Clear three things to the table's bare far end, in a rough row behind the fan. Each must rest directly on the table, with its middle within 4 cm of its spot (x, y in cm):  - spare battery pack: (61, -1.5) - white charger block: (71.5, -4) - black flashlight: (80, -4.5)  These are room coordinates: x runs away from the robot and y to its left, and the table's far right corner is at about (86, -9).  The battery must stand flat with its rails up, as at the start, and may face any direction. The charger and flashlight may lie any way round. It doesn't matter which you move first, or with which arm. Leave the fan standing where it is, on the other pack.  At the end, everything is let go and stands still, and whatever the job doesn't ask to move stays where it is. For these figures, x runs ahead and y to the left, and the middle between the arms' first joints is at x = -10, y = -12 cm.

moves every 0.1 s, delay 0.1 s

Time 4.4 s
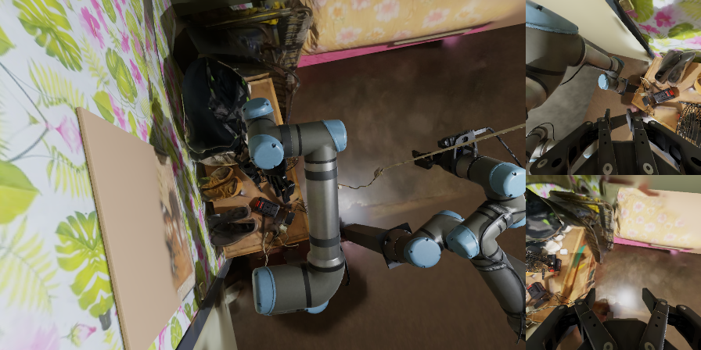C583 R631750305484588545594500534088 L514739263523571433445566551035

hold
hold
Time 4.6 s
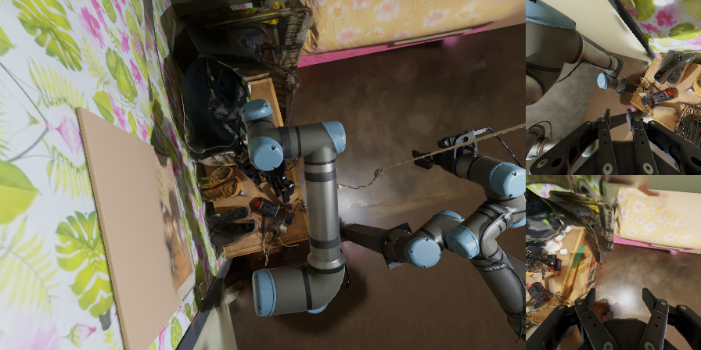C583 R631750305484588545594500534088 L514739263522571433445566551035

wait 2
L499509501504495502500
L498518502507490503500
L495537503514480506500
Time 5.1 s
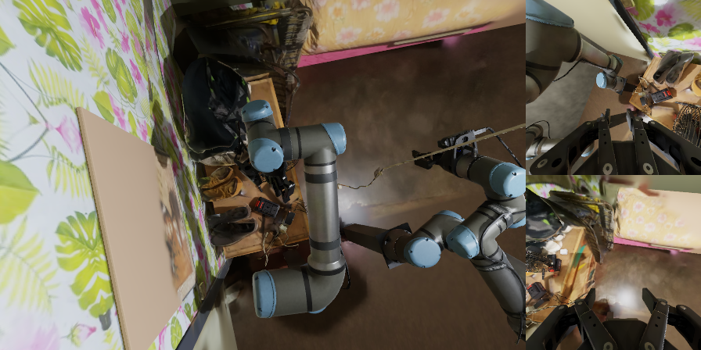C583 R631750305484588545594500534088 L514740263523573436442564551035

L493548505518473507500
L490564506523466509500
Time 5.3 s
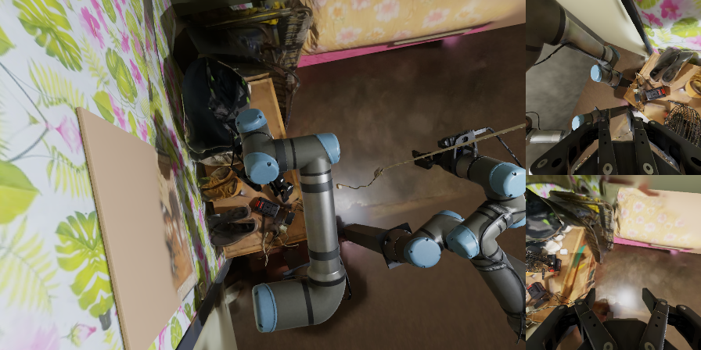C583 R631750305484588545594500534088 L512750264530582450430554547035

L489569508524463510500
L488574508524463511500
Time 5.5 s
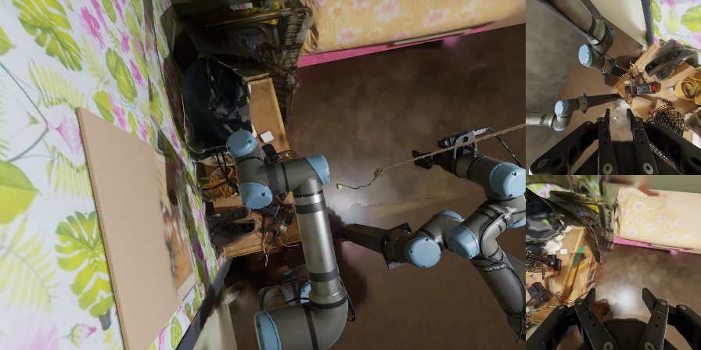C583 R631750305484588545594500534088 L510763266534590471418543537035

L488574508523463512500
L487574507522465513500
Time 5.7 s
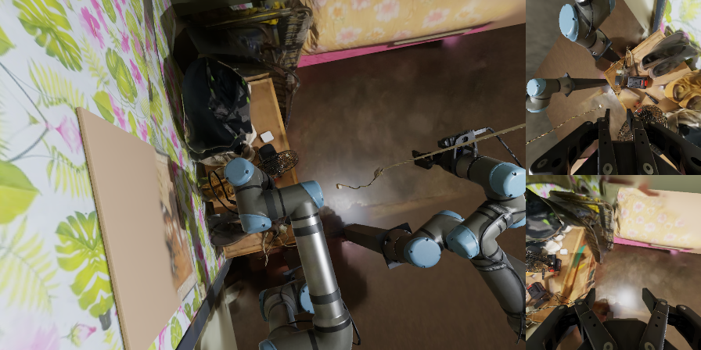C583 R631750305484588545594500534088 L508776268531595493408532522035

L486574507521466515500
L486574507519467519500
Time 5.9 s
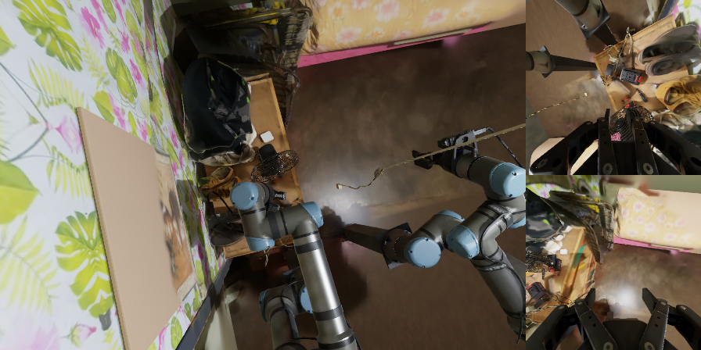C583 R631750305484588545594500534088 L506789269522597512402521505035

L487575507518468521500
L487573507515470524500
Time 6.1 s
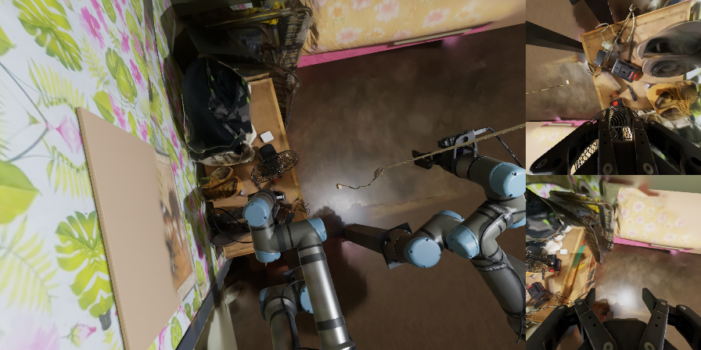C583 R631750305484588545594500534088 L503803270505596527401509486035

L486573506513473525500
L487564508510476522500
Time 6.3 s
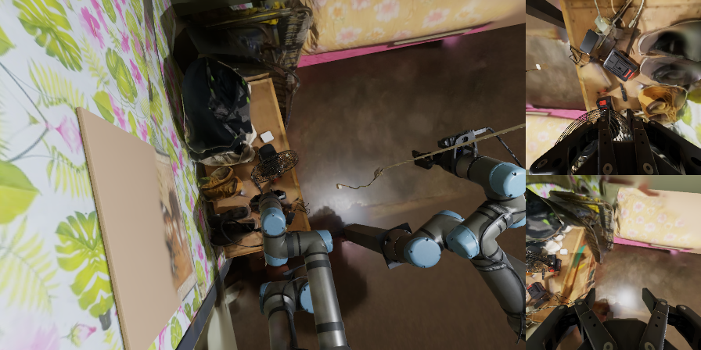C583 R631750305484588545594500534088 L501813272489594533404499473035

L487557508509478518500
L490541509505487510500
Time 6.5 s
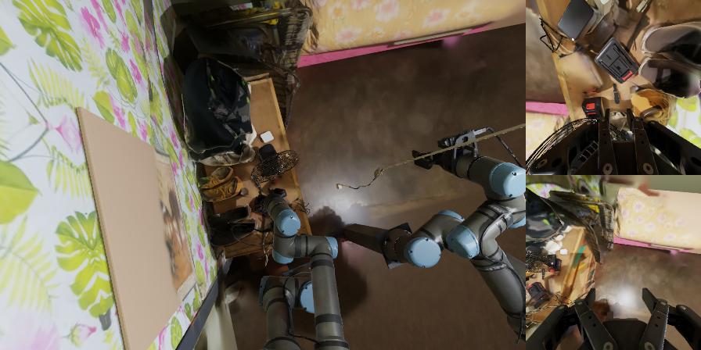C583 R631750305484588545594500534088 L498827274468587537412487455035

L492533508502494504500
L496517505
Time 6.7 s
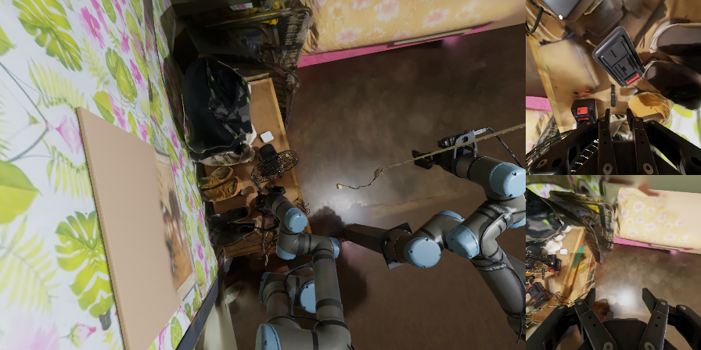C583 R631750305484588545594500534088 L497833276463585537415484451035

L498509501
hold
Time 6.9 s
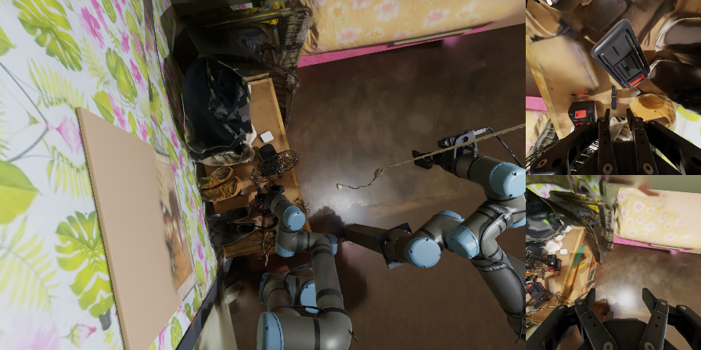C583 R631750305484588545594500534088 L496835276463585537415485450035

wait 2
L498509502500500501500
L496517505501500501500
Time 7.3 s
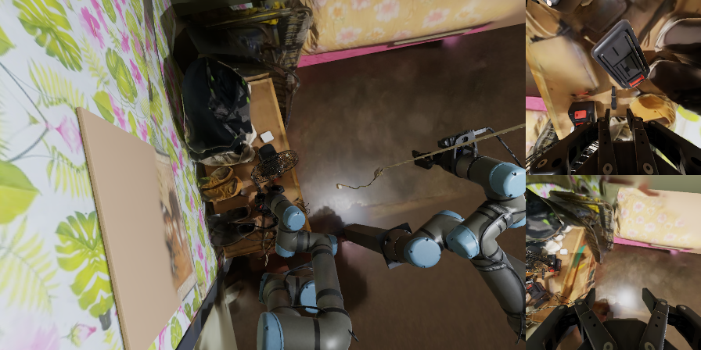C583 R631750305484588545594500534088 L496835276463585537415485450035

L494523508
L493523509
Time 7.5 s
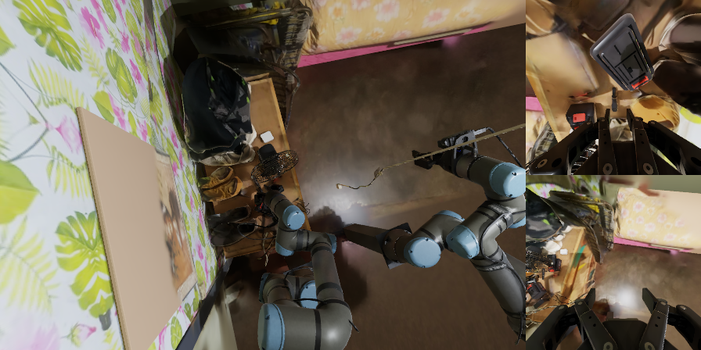C583 R631750305484588545594500534088 L495839277462585538415484450035

L493523511
L493523512
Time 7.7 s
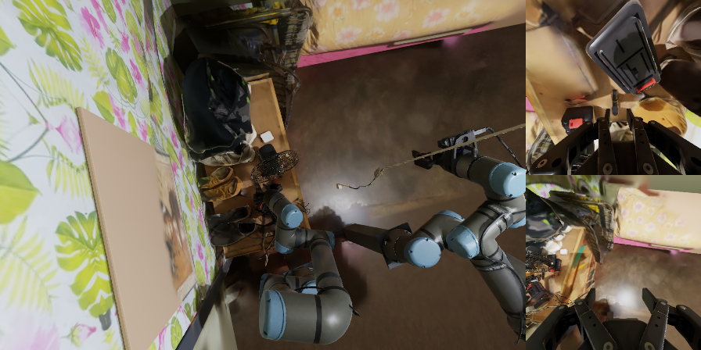C583 R631750305484588545594500534088 L494844279462585537415484450035

L493521511
L494519510
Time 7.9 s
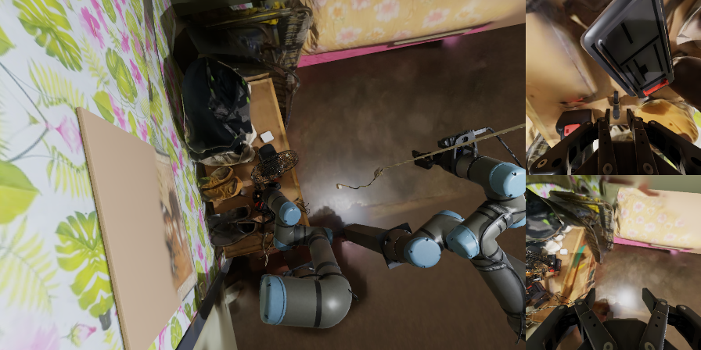C583 R631750305484588545594500534088 L493847281462585537415484450035

L495513508
L497510506
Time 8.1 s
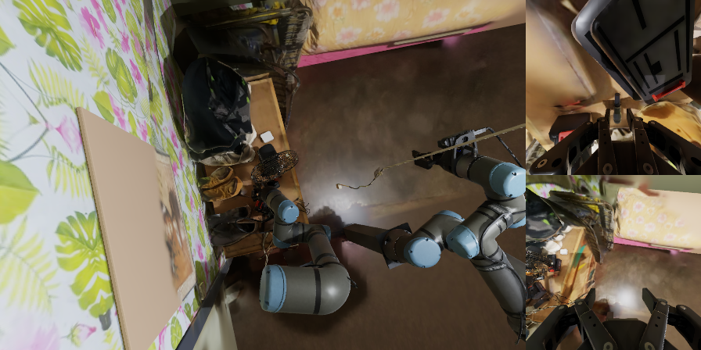C583 R631750305484588545594500534088 L492851283462585537415484450035

L498504503
L499502502
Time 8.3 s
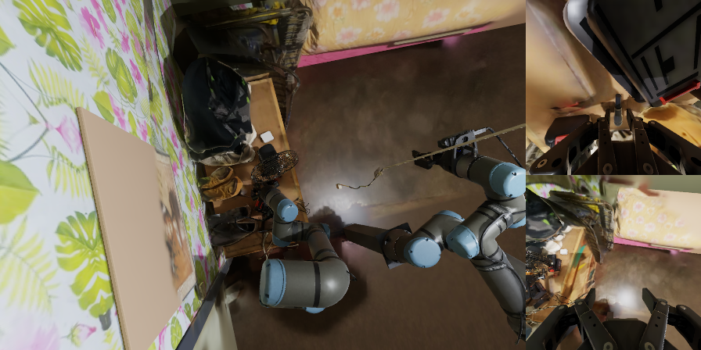C583 R631750305484588545594500534088 L492852283462585537415484450035

L500500501501499500466
L500500501501499500466
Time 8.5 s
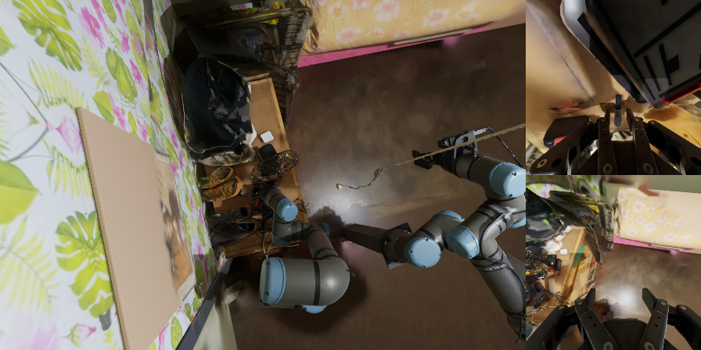C583 R631750305484588545594500534088 L492852283462585537415484450034

L500499500501500501467
L500500500500501501484
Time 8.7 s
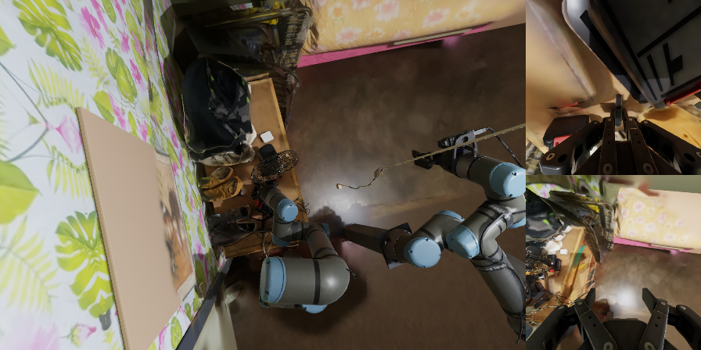C583 R631750305484588545594500534088 L492852284462585538415485449016

L500500500500500500486
L500500501500499500486
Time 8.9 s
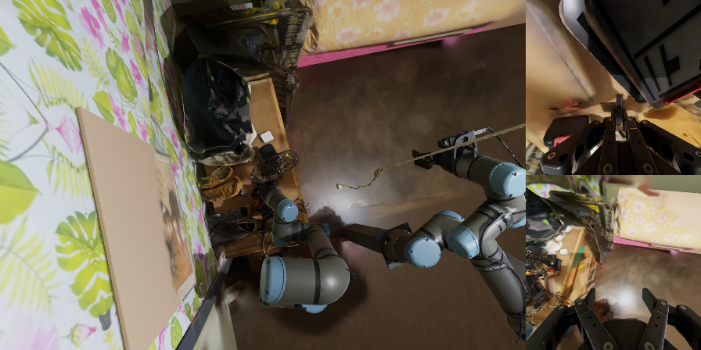C583 R631750305484588545594500534088 L491852283462584538415484450015

L507493498500499500486
L513486494
